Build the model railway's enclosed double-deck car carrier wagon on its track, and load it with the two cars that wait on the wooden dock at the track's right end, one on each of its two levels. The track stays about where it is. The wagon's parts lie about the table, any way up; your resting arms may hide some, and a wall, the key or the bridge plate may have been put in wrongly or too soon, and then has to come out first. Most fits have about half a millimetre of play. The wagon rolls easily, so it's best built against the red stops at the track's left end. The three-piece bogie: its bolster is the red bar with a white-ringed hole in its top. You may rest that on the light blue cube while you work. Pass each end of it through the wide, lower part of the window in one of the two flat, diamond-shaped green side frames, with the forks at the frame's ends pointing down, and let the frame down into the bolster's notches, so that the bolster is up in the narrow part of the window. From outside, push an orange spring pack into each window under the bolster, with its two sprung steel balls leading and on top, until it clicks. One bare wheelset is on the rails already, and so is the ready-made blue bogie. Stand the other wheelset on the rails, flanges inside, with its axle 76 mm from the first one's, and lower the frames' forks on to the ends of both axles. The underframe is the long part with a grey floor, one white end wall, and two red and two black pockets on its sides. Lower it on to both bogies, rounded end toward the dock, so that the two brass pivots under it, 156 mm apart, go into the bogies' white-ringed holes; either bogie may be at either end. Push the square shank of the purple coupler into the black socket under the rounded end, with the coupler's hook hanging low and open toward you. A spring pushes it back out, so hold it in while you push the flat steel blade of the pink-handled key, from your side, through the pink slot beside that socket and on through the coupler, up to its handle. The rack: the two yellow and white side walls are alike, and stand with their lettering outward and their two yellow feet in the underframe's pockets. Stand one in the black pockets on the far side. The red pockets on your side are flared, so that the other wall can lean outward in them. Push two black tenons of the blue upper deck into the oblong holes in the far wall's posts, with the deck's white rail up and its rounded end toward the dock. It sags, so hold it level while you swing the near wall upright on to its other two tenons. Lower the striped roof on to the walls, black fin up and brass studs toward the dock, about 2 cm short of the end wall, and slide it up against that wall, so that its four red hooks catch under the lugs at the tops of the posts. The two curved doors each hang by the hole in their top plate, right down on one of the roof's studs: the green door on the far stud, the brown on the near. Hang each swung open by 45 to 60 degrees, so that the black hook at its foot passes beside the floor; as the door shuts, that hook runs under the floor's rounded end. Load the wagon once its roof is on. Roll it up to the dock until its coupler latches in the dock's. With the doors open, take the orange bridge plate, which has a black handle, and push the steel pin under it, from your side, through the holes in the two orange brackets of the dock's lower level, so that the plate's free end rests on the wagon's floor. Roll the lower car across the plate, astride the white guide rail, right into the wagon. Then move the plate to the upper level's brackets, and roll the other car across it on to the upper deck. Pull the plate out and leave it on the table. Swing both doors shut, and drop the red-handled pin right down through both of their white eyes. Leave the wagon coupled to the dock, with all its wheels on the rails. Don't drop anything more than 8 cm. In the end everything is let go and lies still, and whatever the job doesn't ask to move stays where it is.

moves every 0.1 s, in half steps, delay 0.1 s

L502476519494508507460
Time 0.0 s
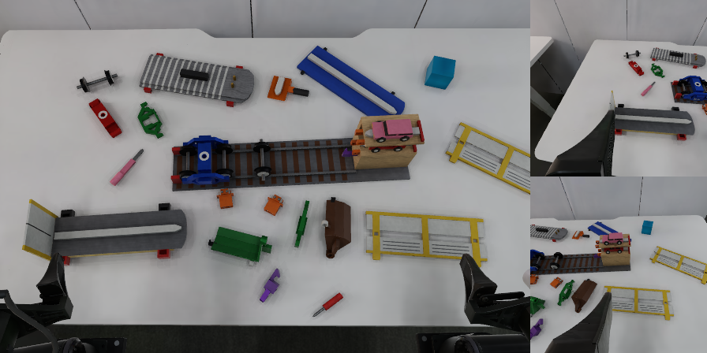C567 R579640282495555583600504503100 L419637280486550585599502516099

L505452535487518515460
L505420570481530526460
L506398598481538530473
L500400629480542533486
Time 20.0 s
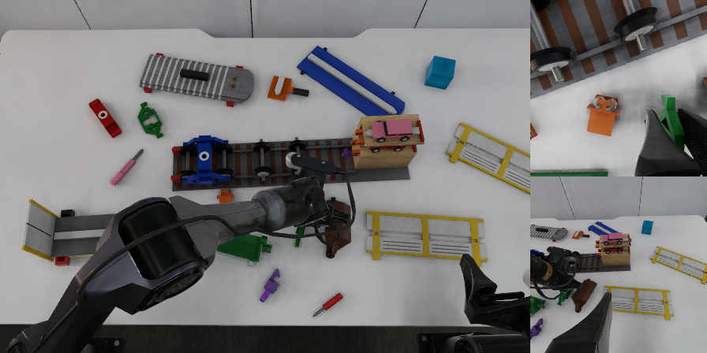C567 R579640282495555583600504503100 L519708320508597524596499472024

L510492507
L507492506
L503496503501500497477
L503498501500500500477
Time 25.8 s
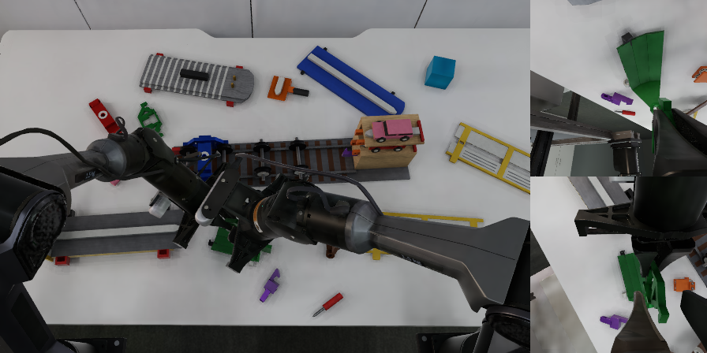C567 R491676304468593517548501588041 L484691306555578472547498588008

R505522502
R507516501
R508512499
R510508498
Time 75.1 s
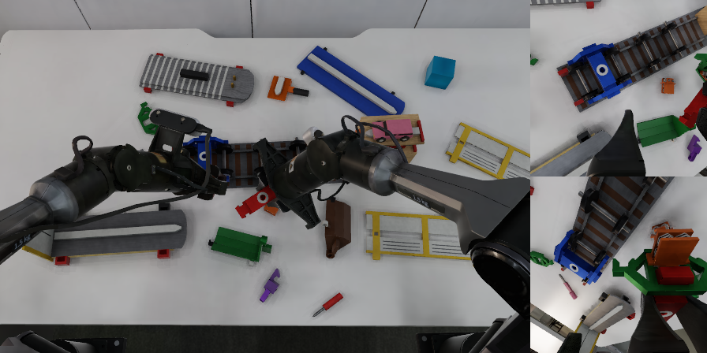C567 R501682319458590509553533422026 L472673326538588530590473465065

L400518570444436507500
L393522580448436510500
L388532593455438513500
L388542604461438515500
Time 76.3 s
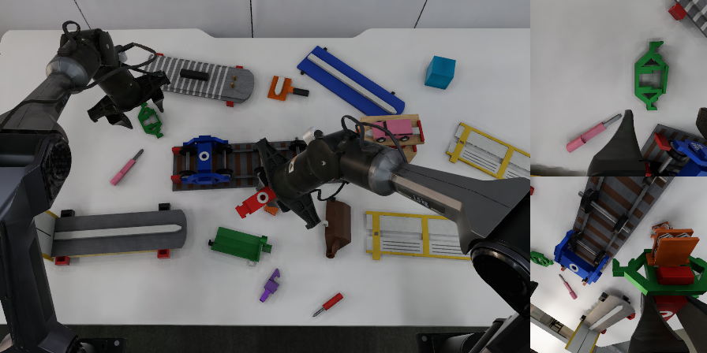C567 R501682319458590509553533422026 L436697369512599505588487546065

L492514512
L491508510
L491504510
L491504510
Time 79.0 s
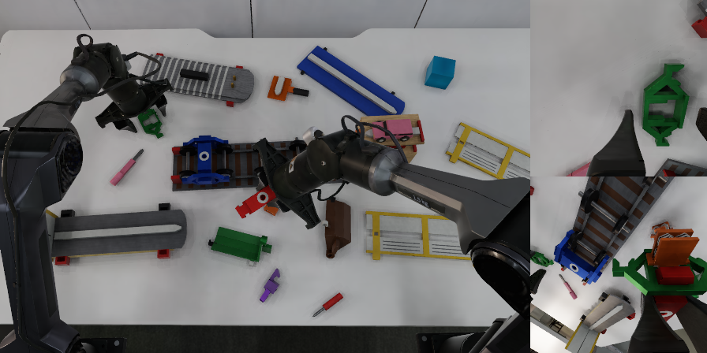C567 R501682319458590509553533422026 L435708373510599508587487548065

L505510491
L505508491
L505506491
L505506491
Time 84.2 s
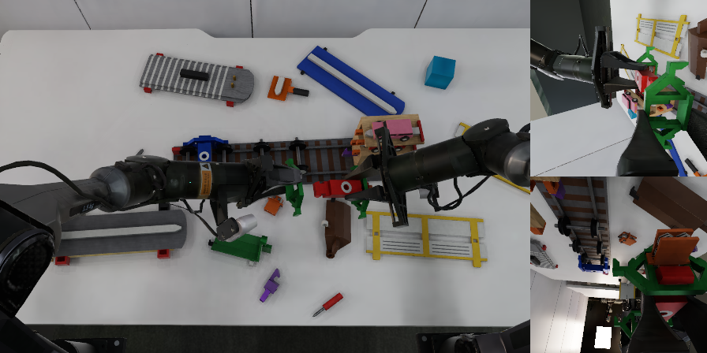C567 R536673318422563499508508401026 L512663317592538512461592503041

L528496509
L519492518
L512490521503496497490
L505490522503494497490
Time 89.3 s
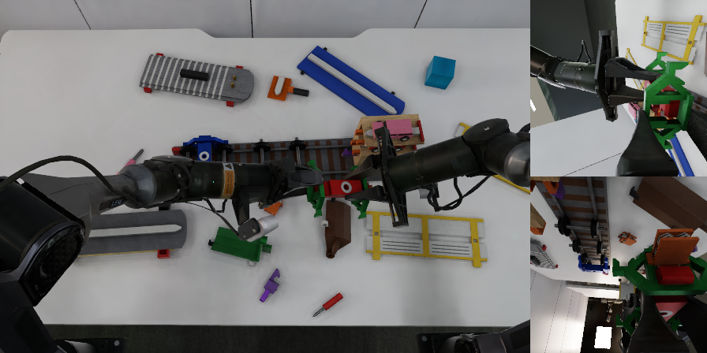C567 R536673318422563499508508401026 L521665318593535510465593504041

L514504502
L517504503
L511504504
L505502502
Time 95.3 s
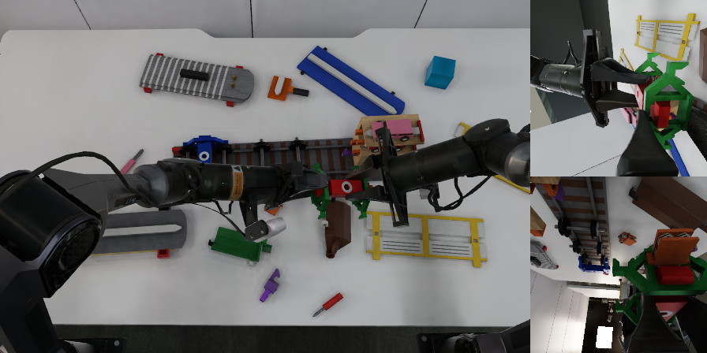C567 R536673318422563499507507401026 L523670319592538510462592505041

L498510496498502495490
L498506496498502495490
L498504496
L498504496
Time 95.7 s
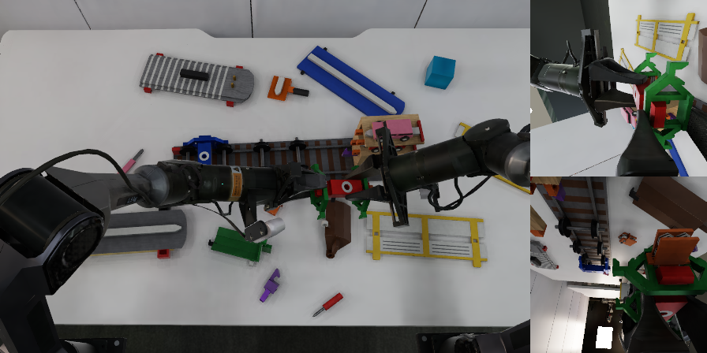C567 R536673318422563499507507401026 L523671319592537510463593505041

L498504496
L498504496
L498504496
L498504496
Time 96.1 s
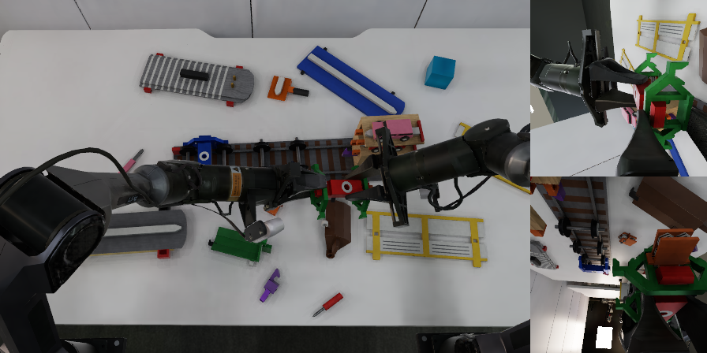C567 R536673318422563499507507401026 L523671319593536510464593505041

L498504496
L498504496
L499504498
hold
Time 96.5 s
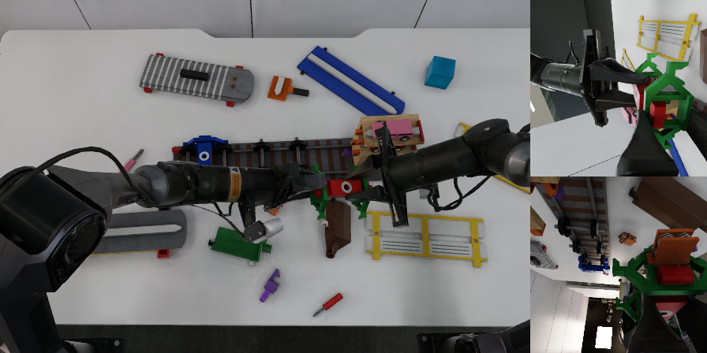C567 R536673318422563499508507401026 L523671318593535510465593504041

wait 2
L501498497
L502494499
L502496499500500500527
L502496499500500500527
L502494499500500500523
L504486500503502497505
L507482501
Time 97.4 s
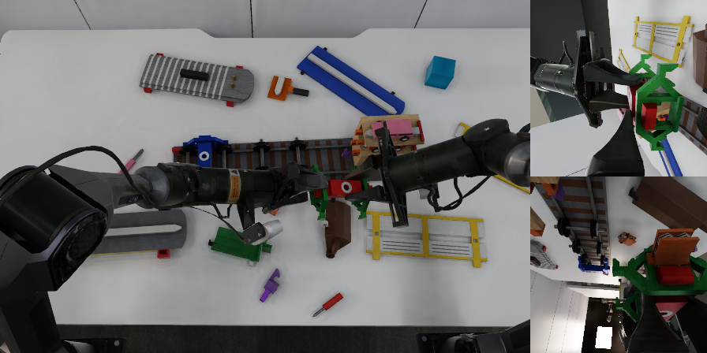C567 R536673318422563499508507401026 L522673318592537510463593503066

L507480501
L507482501
L489476500
L476472500
L466474497
L474480496
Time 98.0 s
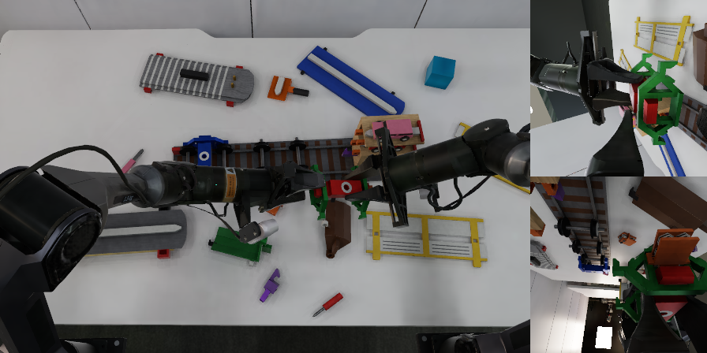C567 R536673318422563499508507401026 L521671318593536510463593504067

L478482494
L481482495
L481484495
L482484495
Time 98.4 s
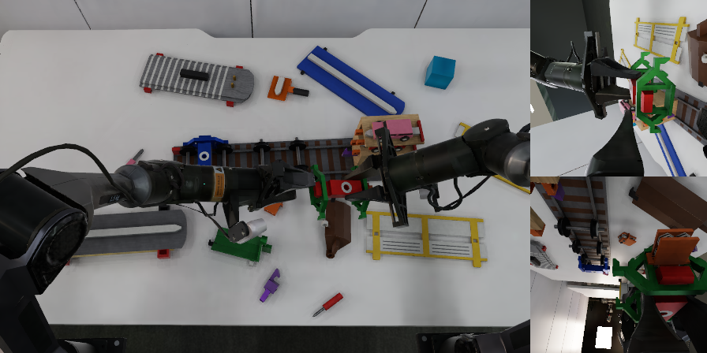C567 R536673318422563499508507401026 L516669318593536510464593505067

L482484495
L482484495
L485486496
L489488496
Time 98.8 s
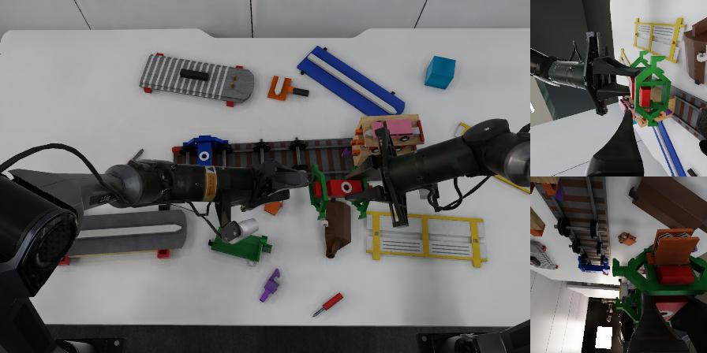C567 R536673318422563499508507401026 L513668318593536510464593505067

L495488498
L498490496
L498490496
L499490498
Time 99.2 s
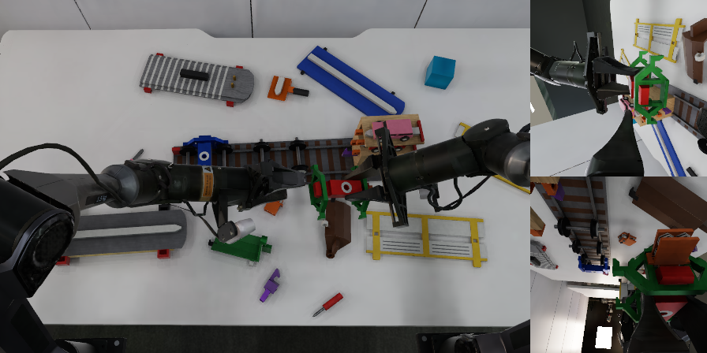C567 R536673318422563499508507401026 L512668318593536509464593505067

L499490498
L499492498
L499494498
hold
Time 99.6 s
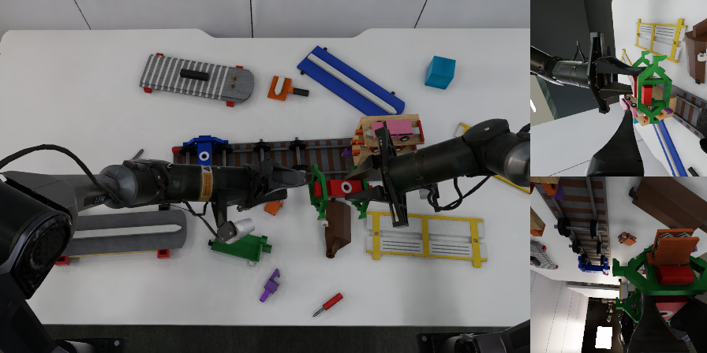C567 R536673318422563499508507401026 L512667317593535509465593505067

hold
hold
hold
R517498508500508500490 L504502514491488504492
R534498518500514500490 L505504526484478507492
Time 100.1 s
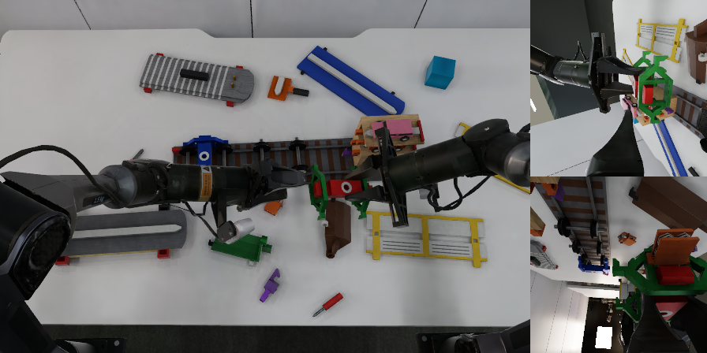C567 R536673318422563499507507401026 L512667317593535510465593504065

R545498524500518500490 L505514546472464510495
R550498524500520500490 L508518558465454511500
R550498524500520500490 L508522567458446510500
R550500524500520500490 L506526572453440508500
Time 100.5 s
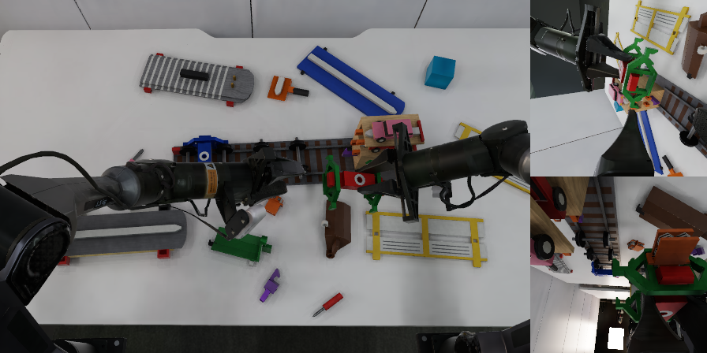C567 R543673322423563506498507400026 L512669323588542521461590482059

R533500516500512500490 L501530567450438507500
R517498508500506500490 L498536560450436505500
R505498502 L493544549447436504500
L493546543447436504500
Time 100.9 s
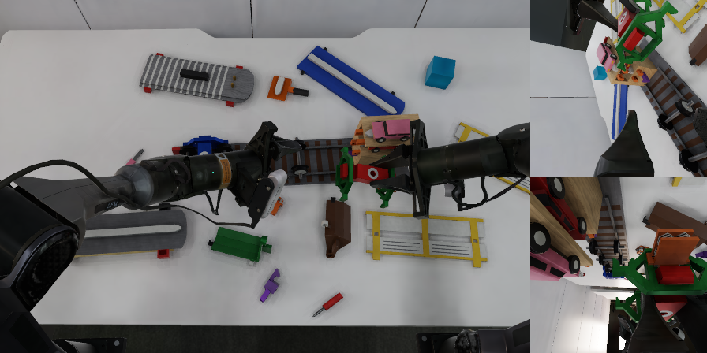C567 R548674324424563512491507401026 L512673333577553536470580447059

L489546533449434503500
L486546528451434502500
L484546518450434500500
L483546510450434500500
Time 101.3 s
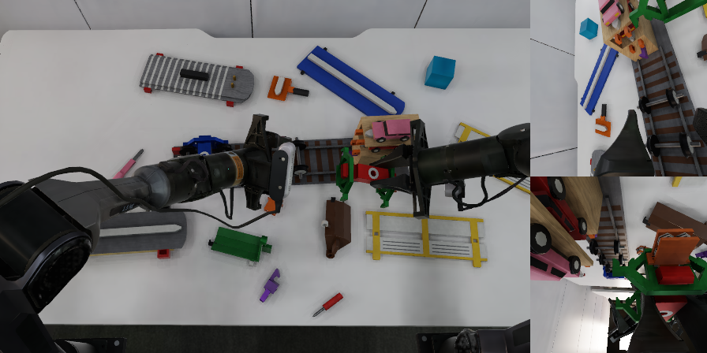C567 R548674324424563512491507401026 L509680338561565545494560421059

L480550494443422499500
L479554481437412497500
L483548477446426497500
L488538477458446499500
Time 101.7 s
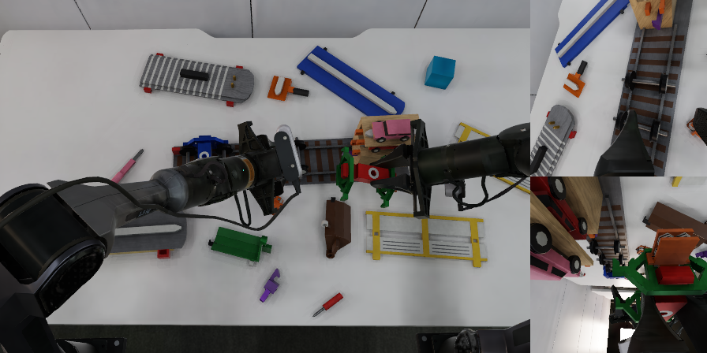C567 R548673324423563512491507401026 L505687337542578546532534412059

L493534468461450500500
L495534459457446502500
L494536446455440502500
L490536439453436503500
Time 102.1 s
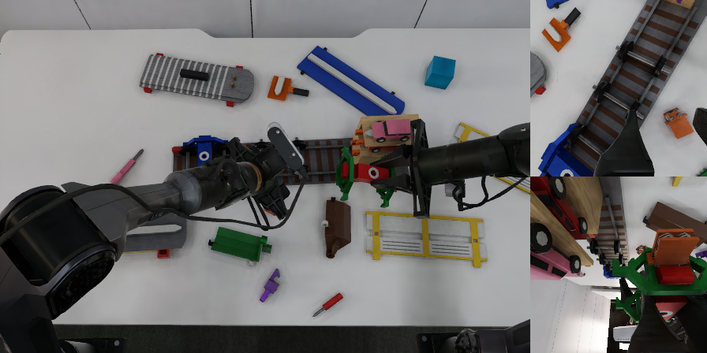C567 R548673325423563512491507401026 L503692332530587539560515421059

L491534440459442505500
L494532446461448506500
L498528457472462506500
L501528467478474505500
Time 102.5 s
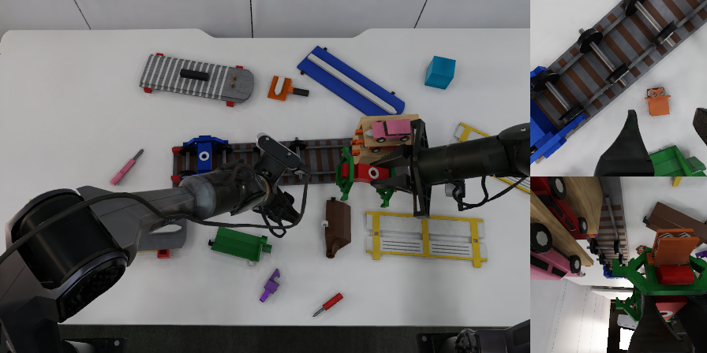C567 R548673325423563512491507401026 L501696324519594528580502441059

L503524481486486504500
L505520491493494503500
L507514495
L505510496
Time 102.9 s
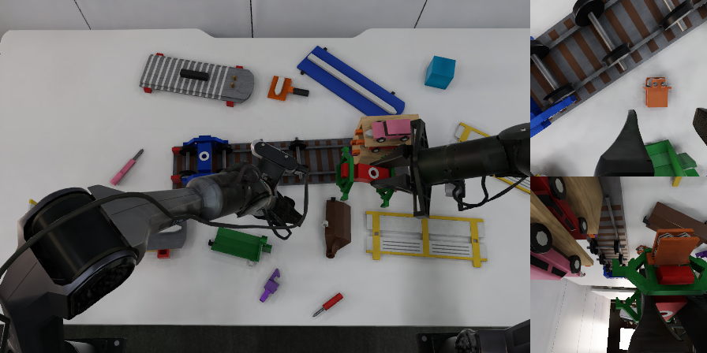C567 R548673325423563512491507401026 L500699321515596522587498451059

L507506497
L507506497
L507506497
L507506497
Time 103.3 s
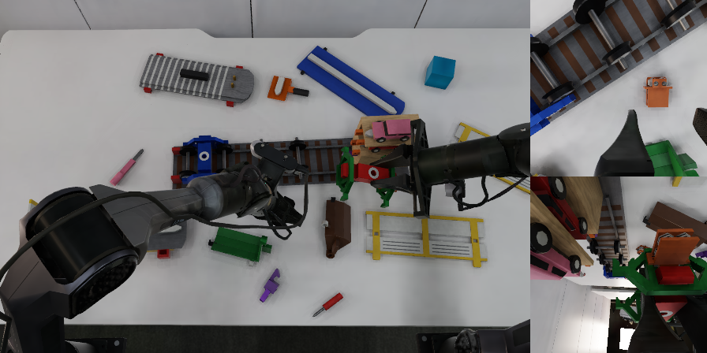C567 R548673325423563512491507401026 L500699321515596522588498452059

L505504496
hold
hold
hold
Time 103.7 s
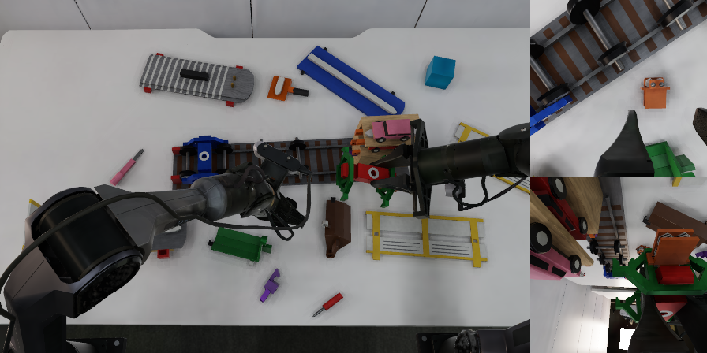C567 R548673325423563512491507401026 L501700321514597522587498451059

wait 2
L501508502
L502518504
L505528507
L509530509
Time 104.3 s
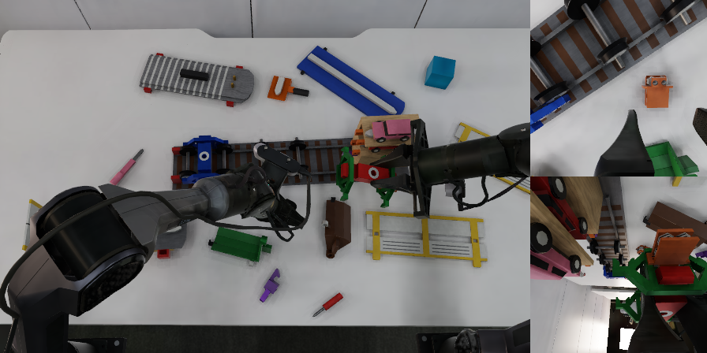C567 R548673325423563512491507401026 L501702320513597521587499451059

L509522511
L507516512
L507514512
L507514512
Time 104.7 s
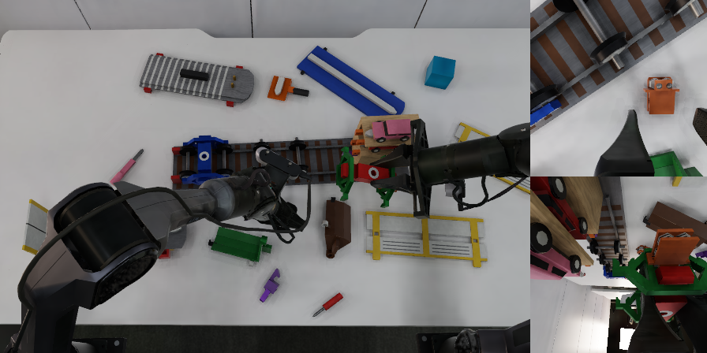C567 R548673325423563512491507401026 L501706320512597520587499451059

L506512513
L506512513
L506514513
L506510513
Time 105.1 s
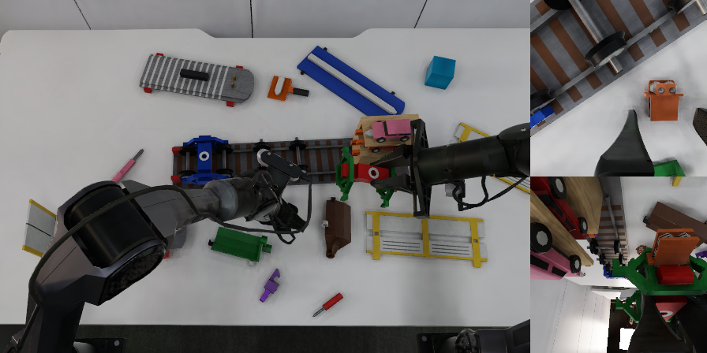C567 R548673325423563512491507401026 L502709321513597520587499450059

L503504512
L503500512
L503498512
L502498510
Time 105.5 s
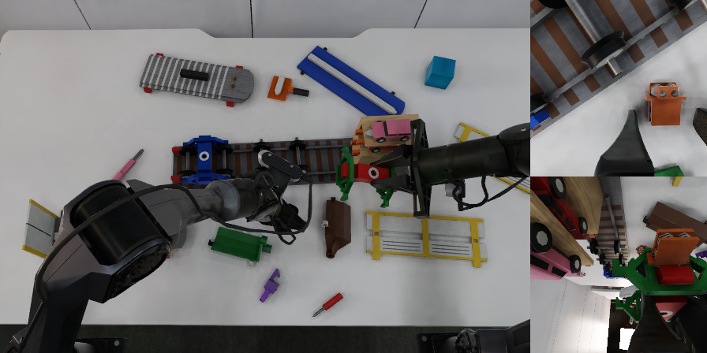C567 R548673325423563512491507401026 L502710321513597520587499450059

L500498511
L501498508
L500498504501498497460
L499500503499498498460
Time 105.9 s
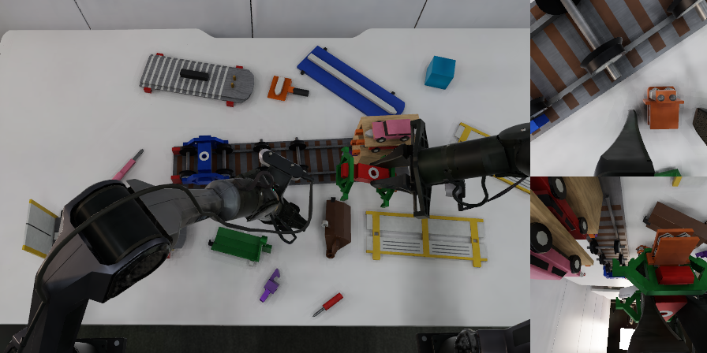C567 R548673325423563512491507401026 L503710322514597521587498450052

L498500501500500500460
L499500498500500500475
L499500498500500500476
L499500498498500501476
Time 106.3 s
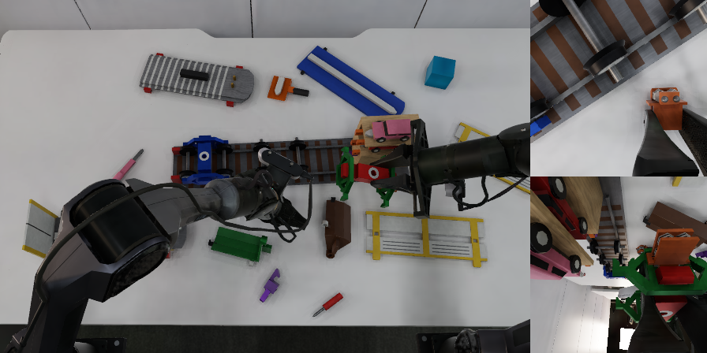C567 R548673325423563512491507401026 L503710322514597521587498451025

hold
hold
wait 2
L497488499
L498474501
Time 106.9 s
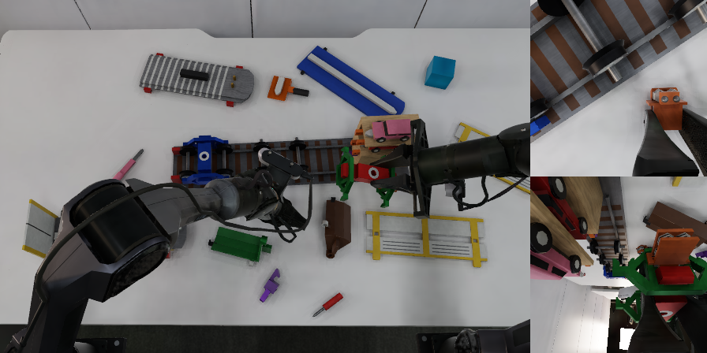C567 R548673325423563512491507401026 L503710322514597521587498451025

L495460504502500499490
L497446512
L491442519507502495490
L485446520505502496490
